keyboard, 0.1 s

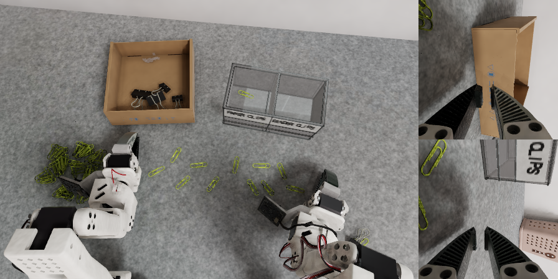R 181 460 94, 37 41 84, 17 -91 37, 10. L -148 456 160, -1 38 93, 0 -93 38, 9. Camera 497, -3 95 31, 100 3 0

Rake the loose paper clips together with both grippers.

R> a1 x1 L> x1
